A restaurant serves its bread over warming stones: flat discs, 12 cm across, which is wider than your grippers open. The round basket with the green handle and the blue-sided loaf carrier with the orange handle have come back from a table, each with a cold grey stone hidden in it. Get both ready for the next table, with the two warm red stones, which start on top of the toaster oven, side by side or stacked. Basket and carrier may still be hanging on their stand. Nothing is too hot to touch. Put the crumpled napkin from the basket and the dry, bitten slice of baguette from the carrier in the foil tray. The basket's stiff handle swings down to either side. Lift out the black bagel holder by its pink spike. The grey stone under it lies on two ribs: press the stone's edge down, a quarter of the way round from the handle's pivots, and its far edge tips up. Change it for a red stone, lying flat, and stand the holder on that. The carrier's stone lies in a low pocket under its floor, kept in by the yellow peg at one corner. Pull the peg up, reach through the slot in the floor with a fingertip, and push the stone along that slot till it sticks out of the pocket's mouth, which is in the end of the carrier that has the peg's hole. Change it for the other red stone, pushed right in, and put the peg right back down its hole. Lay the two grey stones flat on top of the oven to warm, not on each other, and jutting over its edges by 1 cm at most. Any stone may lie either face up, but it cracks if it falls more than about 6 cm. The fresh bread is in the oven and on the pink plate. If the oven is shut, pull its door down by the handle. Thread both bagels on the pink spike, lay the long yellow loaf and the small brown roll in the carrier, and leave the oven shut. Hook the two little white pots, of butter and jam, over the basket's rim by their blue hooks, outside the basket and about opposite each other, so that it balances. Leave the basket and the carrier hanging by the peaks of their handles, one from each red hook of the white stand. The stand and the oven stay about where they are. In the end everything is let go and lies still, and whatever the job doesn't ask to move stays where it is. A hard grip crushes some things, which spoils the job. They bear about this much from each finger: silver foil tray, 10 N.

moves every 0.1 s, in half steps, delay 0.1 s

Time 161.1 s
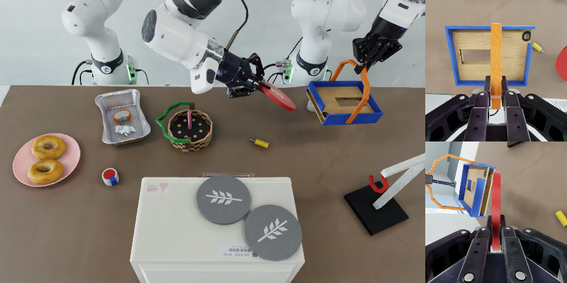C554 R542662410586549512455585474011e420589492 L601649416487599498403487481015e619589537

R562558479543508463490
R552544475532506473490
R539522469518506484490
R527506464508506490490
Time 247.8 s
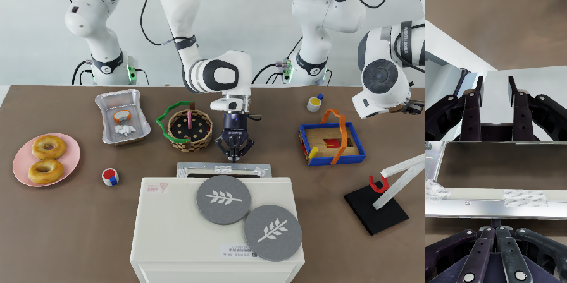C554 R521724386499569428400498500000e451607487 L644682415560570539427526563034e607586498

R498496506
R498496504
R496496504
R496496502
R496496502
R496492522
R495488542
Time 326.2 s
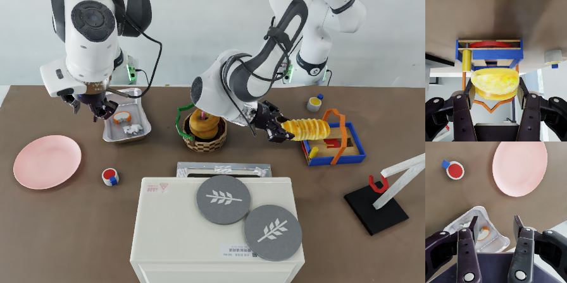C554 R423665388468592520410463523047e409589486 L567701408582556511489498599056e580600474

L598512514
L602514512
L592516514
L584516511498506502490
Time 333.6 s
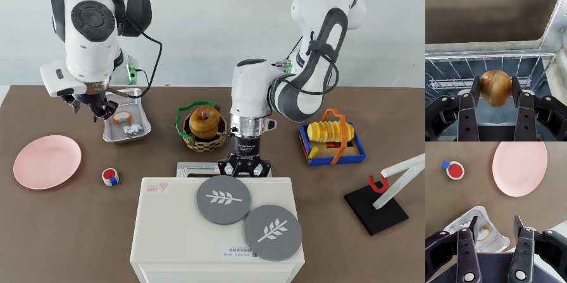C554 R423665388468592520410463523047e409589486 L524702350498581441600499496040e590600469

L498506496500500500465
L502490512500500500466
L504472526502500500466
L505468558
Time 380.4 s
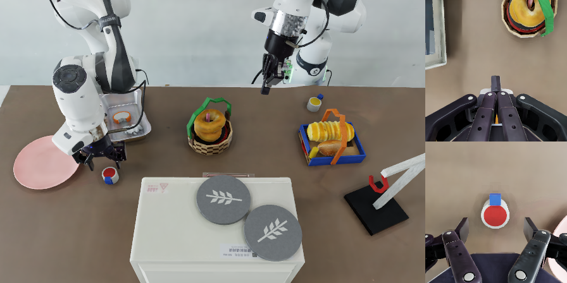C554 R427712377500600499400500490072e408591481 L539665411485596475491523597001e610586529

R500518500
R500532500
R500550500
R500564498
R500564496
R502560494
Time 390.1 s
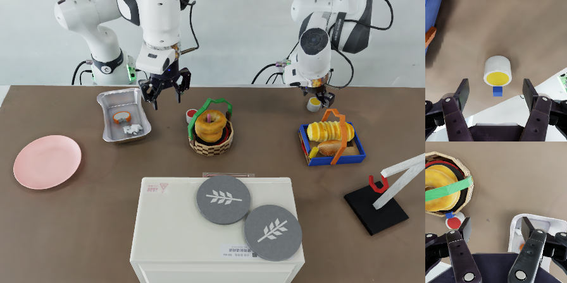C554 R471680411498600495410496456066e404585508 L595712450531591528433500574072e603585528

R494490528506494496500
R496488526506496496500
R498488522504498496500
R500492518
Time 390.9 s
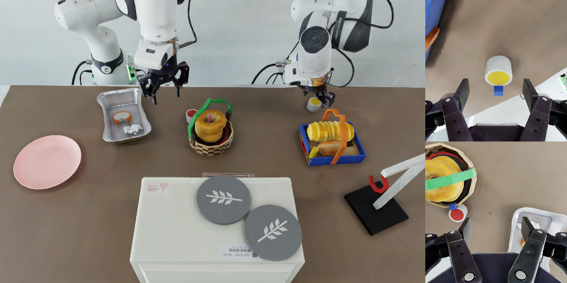C554 R470678414499600498411499454066e402584511 L595711449531591527433500575072e603586529

R500504498 L500502506
R502502496 L500502504
R502500496
R502500496
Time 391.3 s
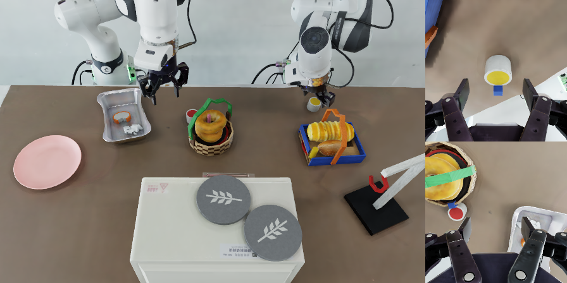C554 R470678415499600499411499454066e402584511 L595712450531591527433500574072e603586529

R502500496
hold
hold
hold
hold
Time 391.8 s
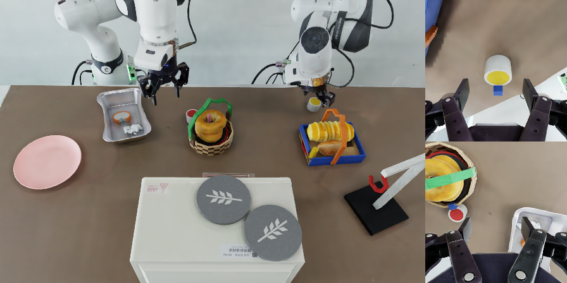C554 R470678414500600498411499454066e402584511 L595712450530591527433500574072e603586529

L504514506
L508528510
L512544514
L516554514
L516552512
L516548508
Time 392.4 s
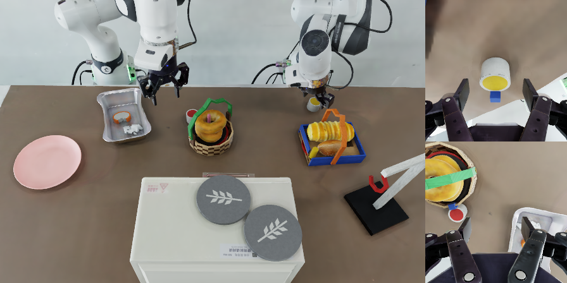C554 R470678414500600498411499454066e402584511 L596717453529592527433500574072e603586529

L512534500
L510524494
L506516490
L506514488
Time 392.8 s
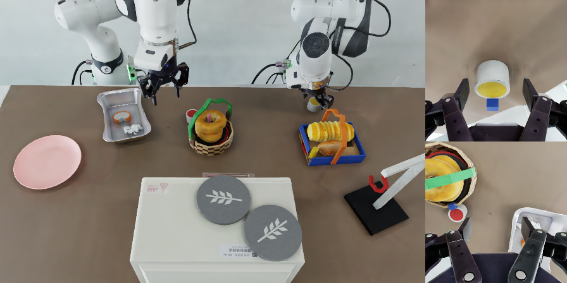C554 R470678414500600498411499454066e402584511 L597720455529592527433499574072e603586529

L506514488502500496460
L506514488502500496460
L506512490502500496460
L504508492502500496460
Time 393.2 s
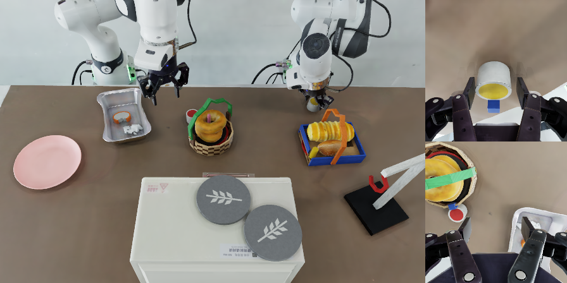C554 R470678414500600498411499454066e402584511 L598721454529592527433500574051e603586528

L500504492502500498460
L500506494502498498460
L500480496502498498460
L500454498
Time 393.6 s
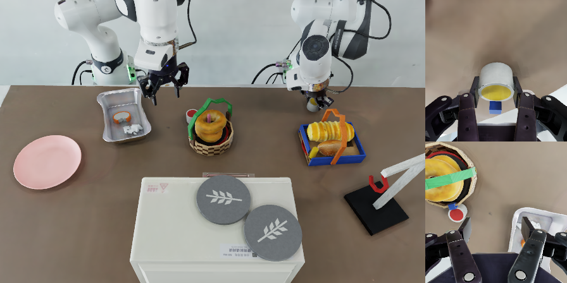C554 R470678414500600498411499454066e402584511 L598721453530592527434500575045e603585527

L500424498
L498396498
L478402488498490500490
L460416479496482502490
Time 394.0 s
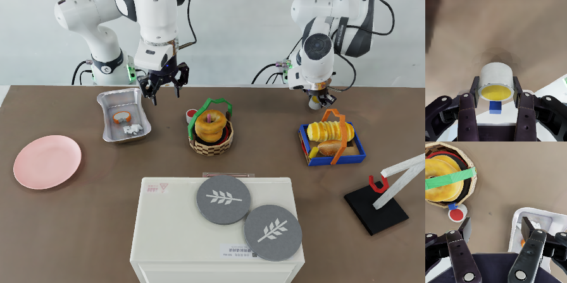C554 R470678414500600498411499454066e402584511 L598713451531590530432499573045e603585527

L417442455496460502490
L379464434498438504490
L345478411502424502490
L328490395506416502490
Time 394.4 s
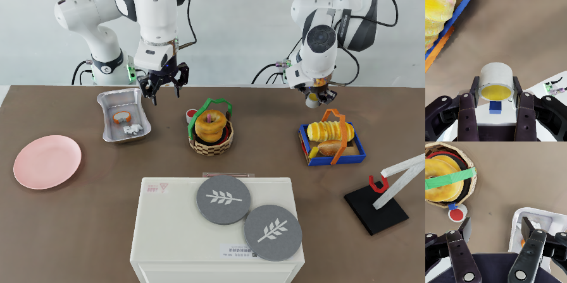C554 R470678414500600498411499454066e402584511 L587707442522593530416503553045e602585521

L320496385510412504490
L318498381512410504490
L320494381510408506490
L318488381510410506490
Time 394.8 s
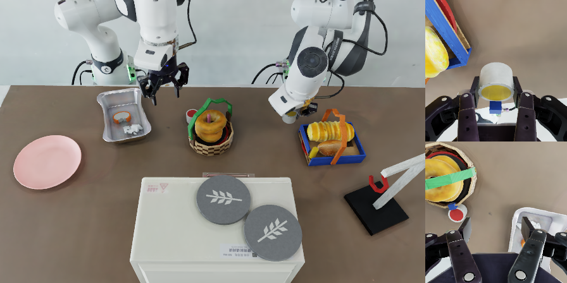C554 R470678414500600498411499454066e402584511 L563709424505593536400502510045e598587498

L316484383508410506490
L314482385506412506490
L322484395504418506490
L332486405502426506490
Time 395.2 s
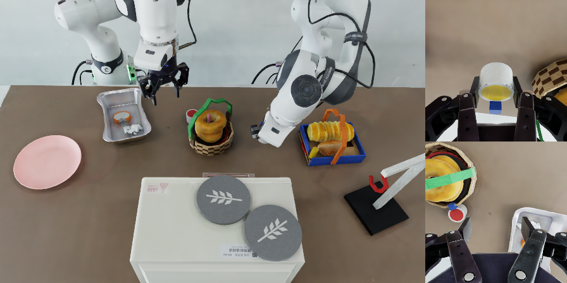C554 R470678414500600498411499454066e402584511 L541711405487593535407502463045e594594479

L359496432502442506490
L383502454502456506490
L414508481504474506490
L436510499504486508490
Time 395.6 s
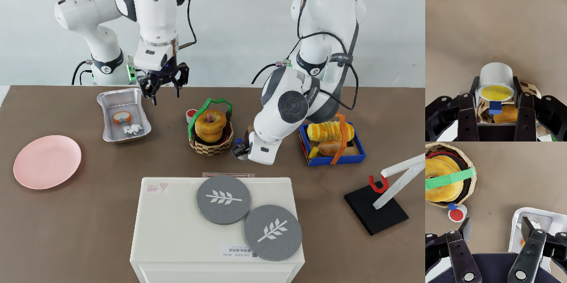C554 R470678414500600498411499454066e402584511 L528715395480593531419502442045e591599471

L452496507504494508490
L460482509502496508490
L462468509502498506490
L464462509500498506490
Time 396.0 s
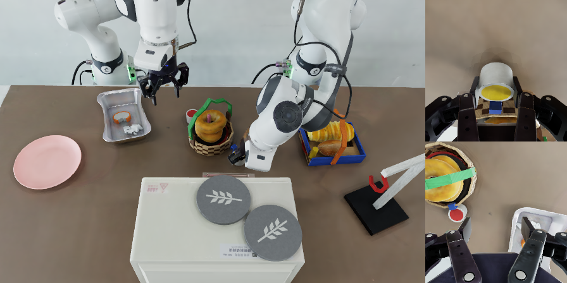C554 R470678414500600498411499454066e402584511 L525720394478593531421502439045e590602467

L464462509500498506490
L464462511500498506490
L470466511
L482472512
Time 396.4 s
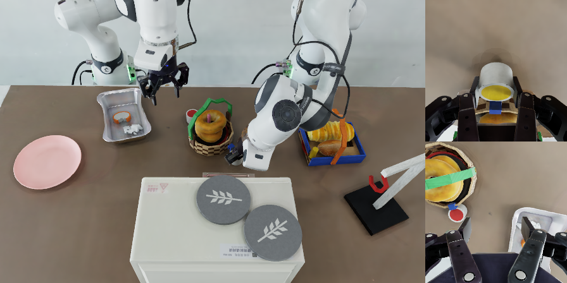C554 R470678414500600498411499454066e402584511 L522719394476592530422500438045e589602467

L496480512
L506488510
L510496506
L510502506
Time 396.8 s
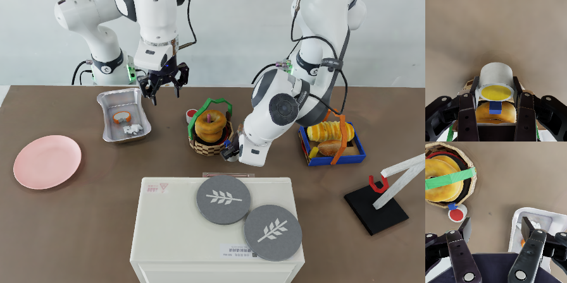C554 R470678414500600498411499454066e402584511 L519715395475592530422499438045e589601469

L508506504
L506506504
L504504504
hold
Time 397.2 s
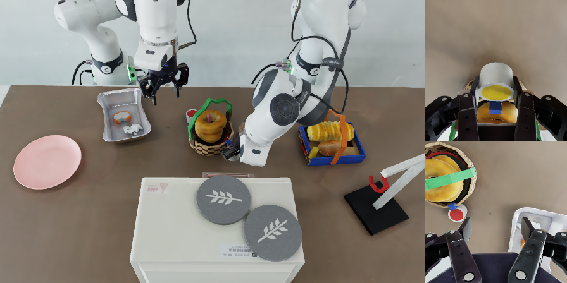C554 R470678414500600498411499454066e402584511 L520715396475592531422500438045e589601469

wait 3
L494502506500498500490
L488506514500496498490
L484508518
L480506520
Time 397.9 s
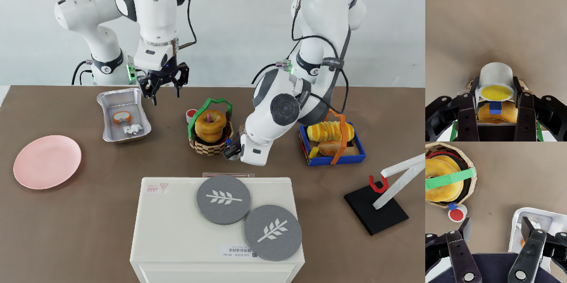C554 R470678414500600498411499454066e402584511 L521716397476592531422501437045e589600470

L478506520
L478504518
L482502512
L486502506
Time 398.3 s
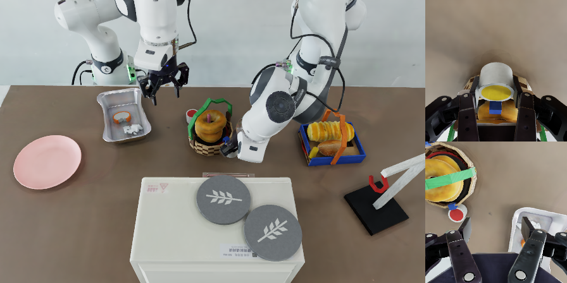C554 R470678414500600498411499454066e402584511 L519716400476592532423501437045e589600470

L490502502
L490502500
L490508502
L490514504
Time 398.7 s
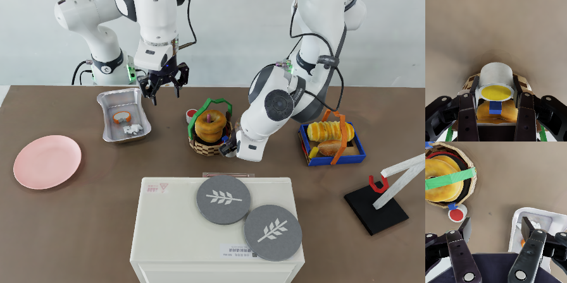C554 R470678414500600498411499454066e402584511 L518717400476592531423501436045e588600471

L492520506
L492524508
L492524508
L490524508
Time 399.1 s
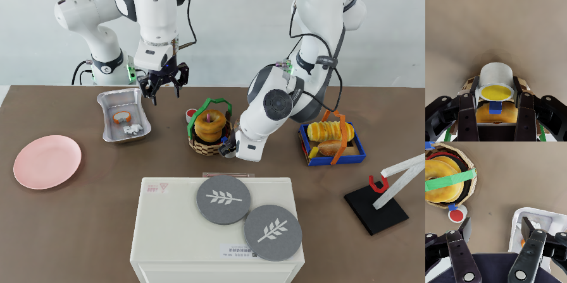C554 R470678414500600498411499454066e402584511 L518718400476592530423500436045e588600471

L490520506
L490518504
L490516504
L490514502
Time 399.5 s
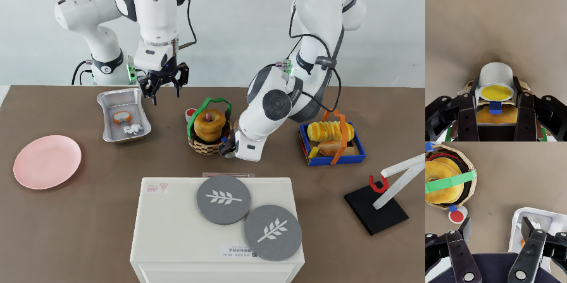C554 R470678414500600498411499454066e402584511 L518719401476592529423500436045e588600471

L490514502502500500522
L490512502502500500522
L490512502502500500522
L492512500502500500516
